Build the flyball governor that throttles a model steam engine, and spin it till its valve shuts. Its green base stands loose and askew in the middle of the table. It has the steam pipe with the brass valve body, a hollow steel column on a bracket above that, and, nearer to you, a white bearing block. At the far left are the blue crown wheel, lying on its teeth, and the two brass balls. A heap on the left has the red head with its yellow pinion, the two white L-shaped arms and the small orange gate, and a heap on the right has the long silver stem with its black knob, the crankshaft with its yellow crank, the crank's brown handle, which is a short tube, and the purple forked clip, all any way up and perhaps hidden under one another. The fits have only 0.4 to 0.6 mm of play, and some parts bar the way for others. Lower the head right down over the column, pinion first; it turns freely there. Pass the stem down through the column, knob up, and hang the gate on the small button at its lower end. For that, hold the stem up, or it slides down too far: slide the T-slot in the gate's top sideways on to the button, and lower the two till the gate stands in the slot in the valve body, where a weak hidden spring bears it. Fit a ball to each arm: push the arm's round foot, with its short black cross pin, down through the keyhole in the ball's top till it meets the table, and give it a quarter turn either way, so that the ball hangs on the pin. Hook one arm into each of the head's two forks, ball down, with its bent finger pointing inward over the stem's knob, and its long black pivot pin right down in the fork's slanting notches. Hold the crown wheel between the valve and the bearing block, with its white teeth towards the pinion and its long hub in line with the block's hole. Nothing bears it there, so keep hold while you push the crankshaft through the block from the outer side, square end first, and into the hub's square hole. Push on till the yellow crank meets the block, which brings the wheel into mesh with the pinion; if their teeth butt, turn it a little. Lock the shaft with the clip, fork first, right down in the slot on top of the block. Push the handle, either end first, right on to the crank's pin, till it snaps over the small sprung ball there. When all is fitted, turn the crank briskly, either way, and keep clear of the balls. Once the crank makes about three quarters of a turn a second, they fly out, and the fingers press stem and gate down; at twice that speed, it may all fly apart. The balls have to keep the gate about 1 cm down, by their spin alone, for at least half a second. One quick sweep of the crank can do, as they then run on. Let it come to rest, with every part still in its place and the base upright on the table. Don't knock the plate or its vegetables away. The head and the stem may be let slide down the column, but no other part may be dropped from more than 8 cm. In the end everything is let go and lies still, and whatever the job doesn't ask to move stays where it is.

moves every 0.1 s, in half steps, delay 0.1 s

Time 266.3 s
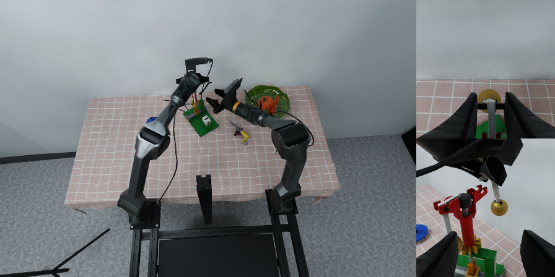C562 R502703413425521562564500577055 L482700434497571570600499506021

L498504496
L498504496
L498504496
L500504496
L502504498
hold
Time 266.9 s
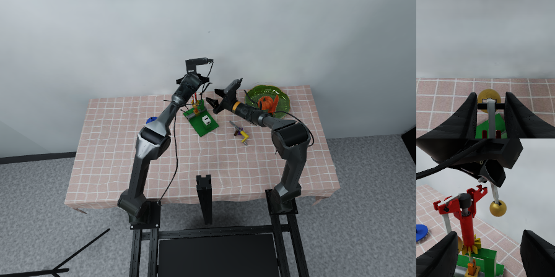C562 R502703413425521562564500577055 L482700433495571570600500507021

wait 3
L500500496
L501502492
L501502486
L501500484502502498490
L503492490504504496490
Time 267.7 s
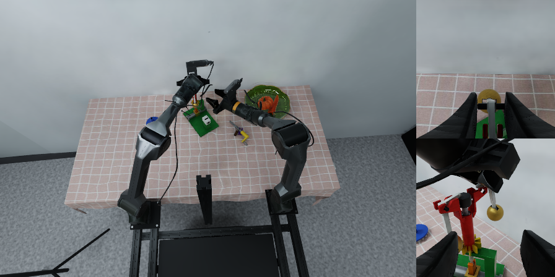C562 R502703413425521562564500577055 L482703431493573568600502508021

L504488494506504496490
L504486498504502498490
L504488498
L502488496
L502490496
